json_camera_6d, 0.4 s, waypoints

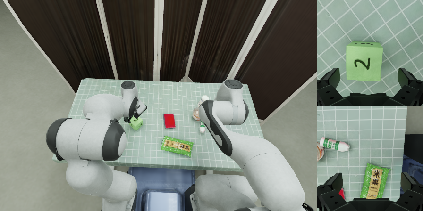R 293 106 954, 0 58 81, -2 81 -58, 85. L -159 77 1149, -3 55 84, -63 64 -44, 85. Camera 1135, 2 -55 -83
{"right": {"position": [0.293, 0.106, 0.954], "rotation": [1.000, 0.013, -0.011, -0.017, 0.812, -0.583], "gripper": 0.085}, "left": {"position": [-0.159, 0.077, 1.149], "rotation": [0.780, 0.534, -0.326, -0.625, 0.643, -0.442], "gripper": 0.085}}

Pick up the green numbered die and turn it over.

{"right": {"position": [0.293, 0.106, 0.954], "rotation": [1.000, 0.013, -0.011, -0.017, 0.812, -0.583], "gripper": 0.085}, "left": {"position": [-0.158, 0.073, 1.167], "rotation": [0.751, 0.560, -0.351, -0.660, 0.618, -0.427], "gripper": 0.085}}
